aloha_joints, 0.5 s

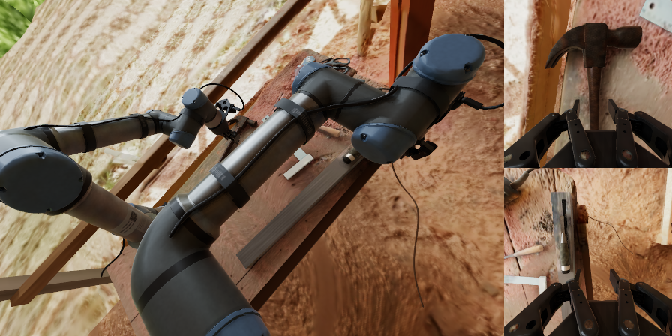R joints -90 -126 -62 -82 90 3, 733 -326 201, 0 0 -100, -7 -100 0, 53. L joints -72 -106 -124 -40 90 4, 487 212 23, 0 0 -100, 24 -97 0, 52. Camera 434 -372 818, 2 46 -89, 67 -67 -33
[-1.251, -1.843, -2.162, -0.703, 1.571, 0.064, 0.59, -1.575, -2.192, -1.090, -1.430, 1.572, 0.053, 0.60]

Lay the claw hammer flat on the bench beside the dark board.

[-1.253, -1.850, -2.162, -0.698, 1.576, 0.062, 0.00, -1.575, -2.192, -1.090, -1.430, 1.572, 0.053, 0.60]
